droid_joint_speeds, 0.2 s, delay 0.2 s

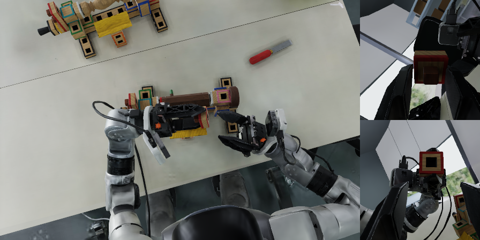R joints 1 -64 27 -31 87 -23 42, 215 -73 227, 41 79 46, 88 -22 -42, 52. L joints -42 16 -8 6 -16 -43 -71, 237 -32 254, -14 -96 22, -46 -13 -88, 31. Camera 146 32 834, 16 -4 -99, -22 -98 0

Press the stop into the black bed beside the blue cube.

[-0.19, 0.14, 0.09, -0.10, -0.06, 0.07, -0.30, 0.38, 0.00, 0.00, 0.00, 0.00, 0.00, 0.00, 0.00, 1.00]
